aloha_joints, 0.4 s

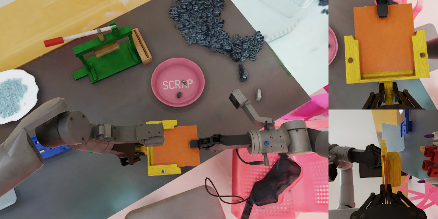R joints 56 82 -107 -109 126 25 51, 291 -126 165, 27 96 1, 0 1 -100, 3. L joints -99 37 103 -109 -52 43 -49, 325 0 151, -11 -41 -91, -97 26 0, 15. Camera 168 -52 855, 32 -5 -95, -32 -95 -6
[-1.735, 0.644, 1.797, -1.906, -0.906, 0.744, -0.850, 0.21, 0.985, 1.431, -1.864, -1.909, 2.207, 0.434, 0.885, 0.04]

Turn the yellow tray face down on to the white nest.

[-1.735, 0.644, 1.797, -1.907, -0.906, 0.745, -0.850, 0.00, 0.988, 1.410, -1.861, -1.922, 2.223, 0.416, 0.855, 0.00]
